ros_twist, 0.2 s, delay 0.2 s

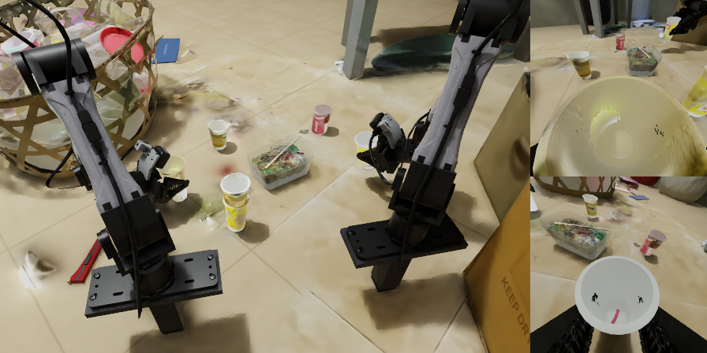R 311 -292 105, 71 52 -47, 65 -74 18, 46. L 344 191 73, 41 -85 -33, -90 -43 -2, 63. Camera -331 102 679, 71 -14 -69, -20 -98 0

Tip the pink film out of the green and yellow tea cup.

right_twist: {linear: {x: 0.059, y: 0.065, z: 0.035}, angular: {x: -0.66, y: 0.06, z: 0.16}}
right_gripper: {position: 0.045}
left_twist: {linear: {x: 0.002, y: 0.001, z: 0.021}, angular: {x: -0.02, y: -0.06, z: 0.00}}
left_gripper: {position: 0.094}
